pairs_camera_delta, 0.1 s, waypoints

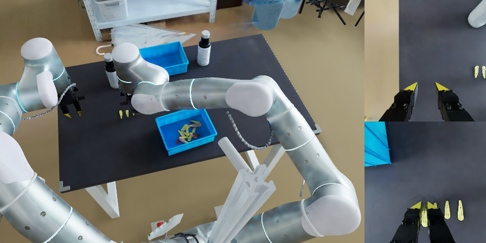R -206 -49 1295, -1 54 84, -98 17 -11, 9. L -465 -35 1194, 0 54 84, 97 -21 13, 33. Camera 1091, 0 -53 -85

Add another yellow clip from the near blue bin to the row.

R: position x=+2 y=+6 z=+9 rotation rx=-0.1 ry=+0.4 rz=-0.3 grip=+4 | L: position x=+1 y=+0 z=+0 rotation rx=+0.1 ry=+0.0 rz=+0.2 grip=+1
